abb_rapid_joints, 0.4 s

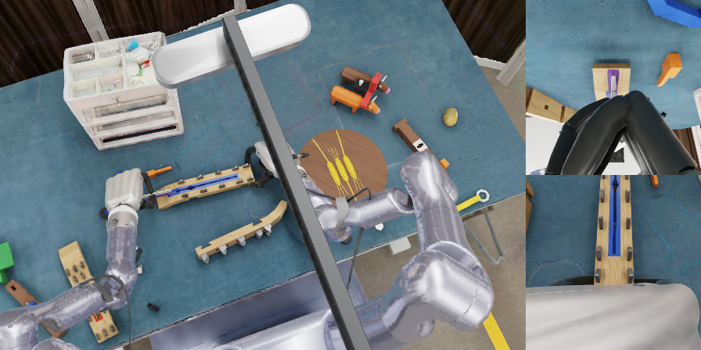R joints 47 -107 21 -81 -27 58 -33, 429 -79 14, 3 71 -70, 100 -4 0, 44, tips -15 94 120, -32 125 144, -31 74 86, -43 74 67, -58 71 57. L joints -41 -94 -25 -87 27 45 47, 445 150 49, -3 -67 -74, 100 -5 0, 2, tips 15 100 106, 42 101 135, 34 77 77, 47 83 63, 62 81 51. Camera -24 59 1262, 33 -12 -94, -35 -94 0
T_ROB_R: MoveAbsJ [46.7,-106.7,20.5,-80.8,-27.3,58.1,-32.8], vmax, fine, tool0;
T_ROB_R: g_MoveTo 43.9;
T_ROB_R: Set_thumb [-15.3,93.6,119.5];
T_ROB_R: Set_index [-32.1,125.1,143.5];
T_ROB_R: Set_middle [-31.2,74.1,86.1];
T_ROB_R: Set_ring [-42.6,74.2,67.1];
T_ROB_R: Set_little [-58.4,71.2,57.1];
T_ROB_L: MoveAbsJ [-41.4,-94.2,-24.6,-86.7,27.0,45.4,47.2], vmax, fine, tool0;
T_ROB_L: g_MoveTo 2.3;
T_ROB_L: Set_thumb [15.3,99.5,106.2];
T_ROB_L: Set_index [41.8,101.2,134.7];
T_ROB_L: Set_middle [33.7,76.9,77.0];
T_ROB_L: Set_ring [46.7,83.5,62.6];
T_ROB_L: Set_little [61.6,80.7,51.3];

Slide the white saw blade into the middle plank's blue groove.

T_ROB_R: g_MoveTo 0.0;
T_ROB_R: Set_thumb [-15.5,93.1,120.3];
T_ROB_R: Set_index [-32.1,125.6,143.6];
T_ROB_L: MoveAbsJ [-41.9,-95.1,-24.3,-86.4,26.7,46.3,47.8], vmax, fine, tool0;
T_ROB_L: g_MoveTo 0.0;
T_ROB_L: Set_thumb [15.5,99.4,106.7];
T_ROB_L: Set_index [41.8,101.1,134.6];
